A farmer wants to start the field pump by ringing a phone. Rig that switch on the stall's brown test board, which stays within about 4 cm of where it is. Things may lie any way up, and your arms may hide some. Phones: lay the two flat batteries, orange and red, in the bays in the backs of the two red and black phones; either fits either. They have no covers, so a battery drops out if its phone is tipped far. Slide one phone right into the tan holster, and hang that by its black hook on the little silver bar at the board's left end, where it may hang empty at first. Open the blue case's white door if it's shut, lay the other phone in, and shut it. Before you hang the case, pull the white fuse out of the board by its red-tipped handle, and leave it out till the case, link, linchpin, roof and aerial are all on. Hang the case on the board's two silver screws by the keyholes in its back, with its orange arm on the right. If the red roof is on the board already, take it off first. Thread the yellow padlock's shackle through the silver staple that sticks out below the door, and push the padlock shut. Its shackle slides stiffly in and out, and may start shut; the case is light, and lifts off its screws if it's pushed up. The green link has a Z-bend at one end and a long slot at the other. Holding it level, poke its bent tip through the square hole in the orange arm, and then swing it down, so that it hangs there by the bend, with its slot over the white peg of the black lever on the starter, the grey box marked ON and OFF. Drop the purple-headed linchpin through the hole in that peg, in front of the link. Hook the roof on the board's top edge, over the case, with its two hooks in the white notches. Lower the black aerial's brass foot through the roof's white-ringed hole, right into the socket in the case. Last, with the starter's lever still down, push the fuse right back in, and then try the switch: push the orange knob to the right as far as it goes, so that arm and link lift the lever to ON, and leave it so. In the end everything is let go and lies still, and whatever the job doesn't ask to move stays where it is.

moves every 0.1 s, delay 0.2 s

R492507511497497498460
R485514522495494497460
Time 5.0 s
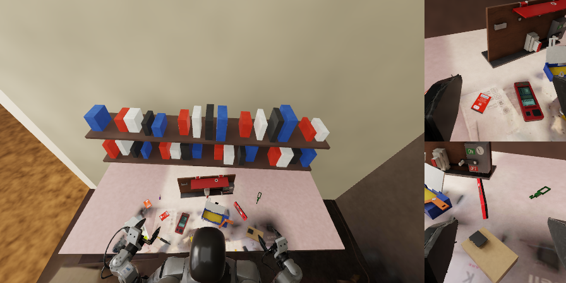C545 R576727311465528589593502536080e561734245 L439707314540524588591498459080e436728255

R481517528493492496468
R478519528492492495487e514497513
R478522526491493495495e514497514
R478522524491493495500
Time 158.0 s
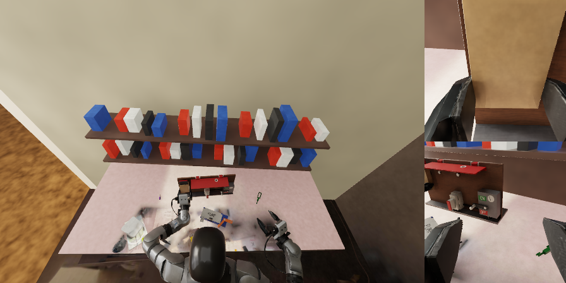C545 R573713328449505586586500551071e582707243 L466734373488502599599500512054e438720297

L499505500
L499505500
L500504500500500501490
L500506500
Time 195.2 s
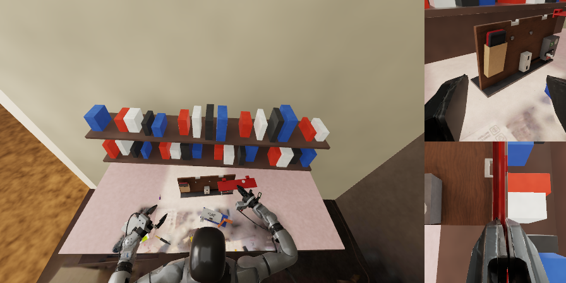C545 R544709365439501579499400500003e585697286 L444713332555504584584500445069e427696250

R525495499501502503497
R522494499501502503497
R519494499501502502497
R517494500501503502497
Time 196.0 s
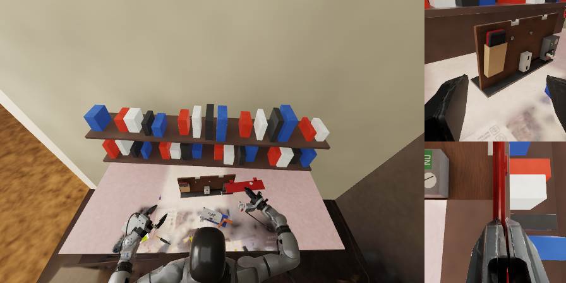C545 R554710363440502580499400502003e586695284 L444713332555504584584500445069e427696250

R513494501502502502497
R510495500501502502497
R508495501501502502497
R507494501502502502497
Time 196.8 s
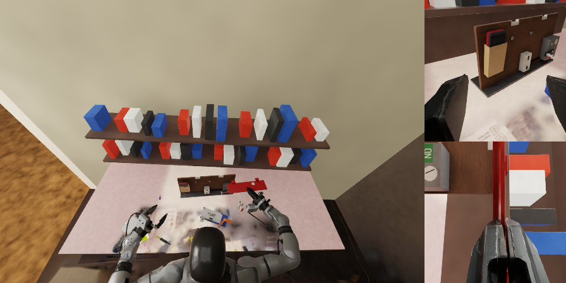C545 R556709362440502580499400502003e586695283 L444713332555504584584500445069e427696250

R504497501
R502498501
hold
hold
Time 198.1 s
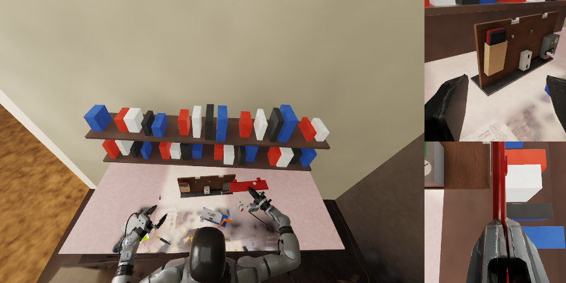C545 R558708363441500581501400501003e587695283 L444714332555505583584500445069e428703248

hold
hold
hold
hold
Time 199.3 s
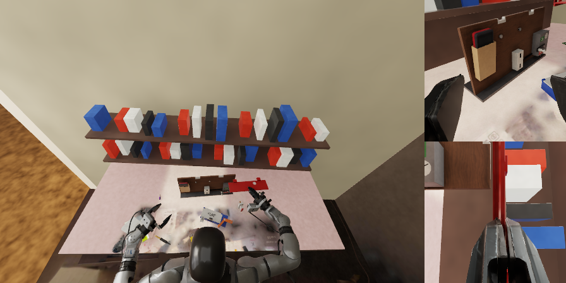C545 R558708363441500581501400501003e586695283 L450716334564503577576510436076e427708252

L513511502501508505500
L514510502500509505500
L515510502500509505500
L515510502500508504500
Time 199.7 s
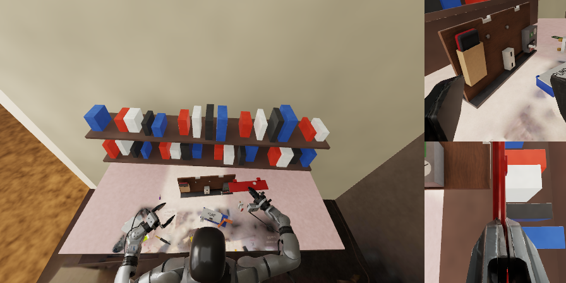C545 R558708363441500581501400501003e586695283 L454718335571504570568516429076e427709256

L512508501500506504500
L513508501500507504500
L514508501500508505500
L516509501499509505500
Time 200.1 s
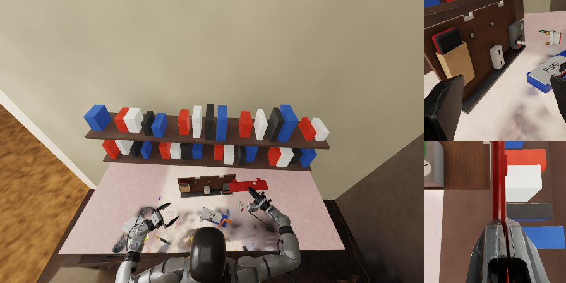C545 R558708363441500581501400501003e586695283 L460721335578508562559521422076e426710260

L515510501499509505500
L511508501499506504500
L511508500499506505500
L513508500499507506500
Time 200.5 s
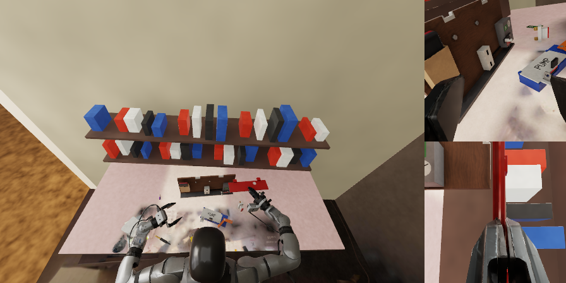C545 R558708363441500581501400501003e586695283 L465723335584512554550524417076e425711264

L516508501499509506500
L516510500498509506500
L510509499498506504500
L509509499497506505500
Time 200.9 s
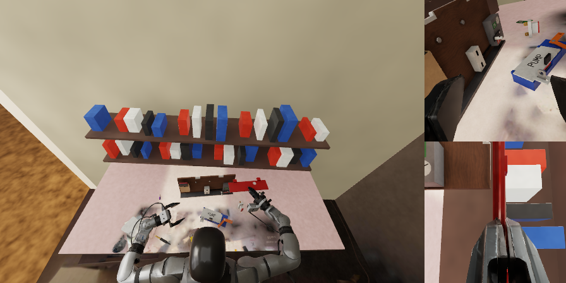C545 R558708363441500581501400501003e586695283 L470725335587516547542527413076e425711267

L511509500498507507500
L514510501498508508500
L513511499497507507500
L513511498497508508500
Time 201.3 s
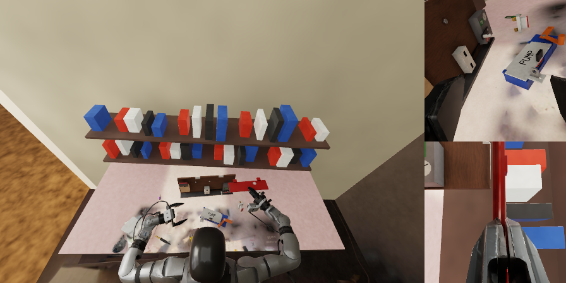C545 R558708363441500581501400501003e586695283 L474727335589522539532529410076e425711271

L514511498497509509500
L515511499497509510500
L511510498497507508500
L511510498497507508500
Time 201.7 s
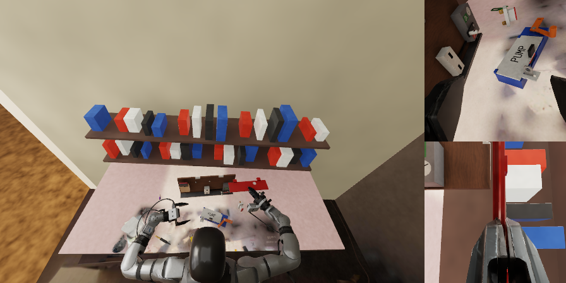C545 R558708363441500581501400501003e586695283 L479730335590532529519530407076e426711276

L512510499497508510500
L514511500496509511500
L509510499496505508500
L509510499496505508500
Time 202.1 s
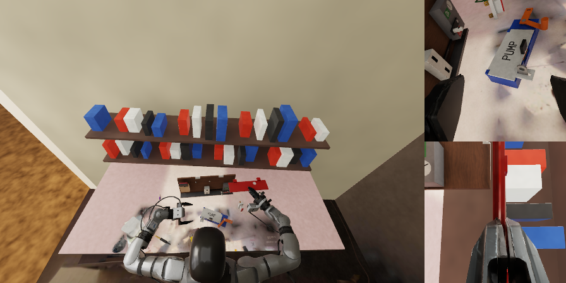C545 R558708363441500581501400501003e586695283 L484733335588543520507530405076e427711281

L511509499497506510500
L513508501497507512500
L512511501495507512500
L512511502495506512500
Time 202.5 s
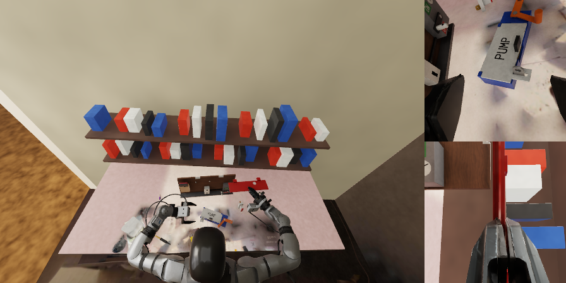C545 R558708363441500581501400501003e586695283 L488735335584552512497527404076e429712287

L512511502494506513500
L507509502496503510500
L509507501496503509500
L510506502496503509500
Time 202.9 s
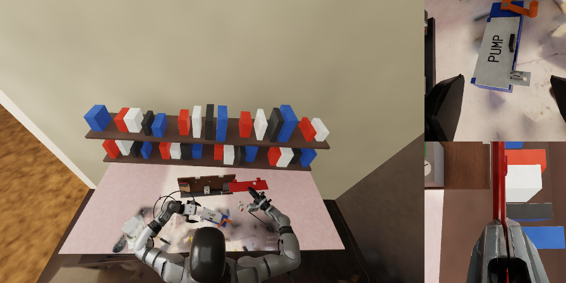C545 R558708363441500581501400501003e586695283 L493738336577563503486522403076e432712294

L515504504496504510500
L513506504496503510500
L511507504496502510500
L510506504496502509500
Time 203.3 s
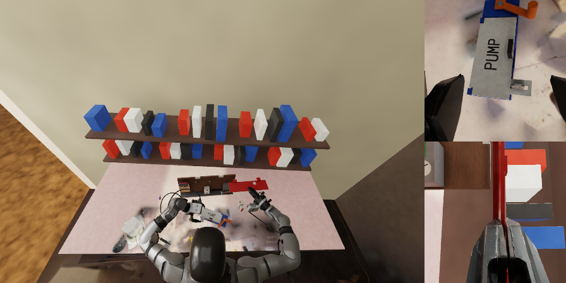C545 R558708363441500581501400501003e586695283 L498739336571571496479516403076e437712300

L510505504497502508500
L508504504498501508500
L507503504498501507500
L507502504499501506500
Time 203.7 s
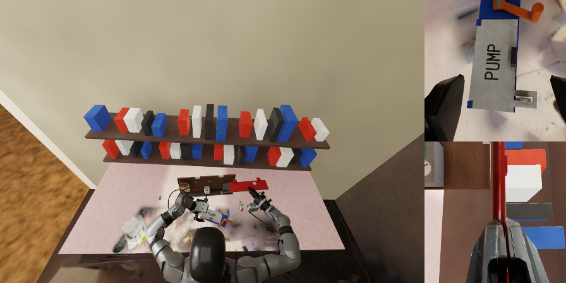C545 R558708363441500581501400501003e586695283 L502741336565576492476510404076e441712306

L506501504500501505500
L505500504500501505500
L505500504500501505500
L505500505500501504500
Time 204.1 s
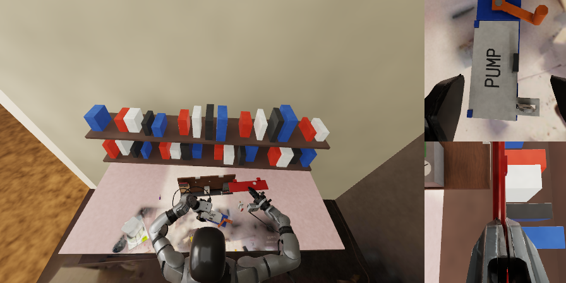C545 R558708363441500581501400501003e586695283 L505742336559580488473506404076e445711309

L504500504501501504500
L504499504501501504500
L504499504501501504500
L504499505501501503500
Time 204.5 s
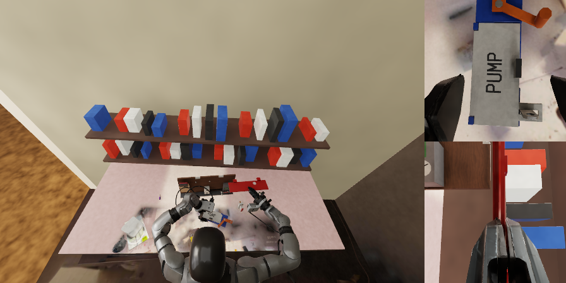C545 R558708363441500581501400501003e586695283 L507743336556582486471504404076e448710311

L504499505501501503500e505490506
L504498505501501504500e505489506
L505498502501501503500
L505499503501500503500
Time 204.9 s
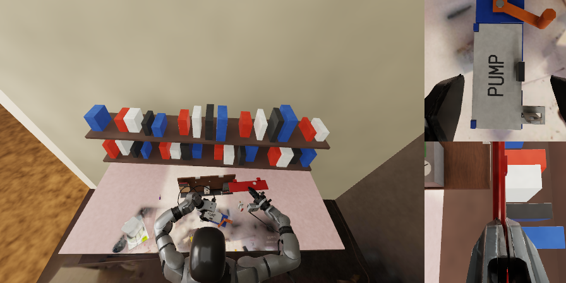C545 R558708363441500581501400501003e586695283 L508743337552584485470502405076e450709313

L505498504501500503500
L505498504501501503500
L504498505501501503500
L503498505502501503500
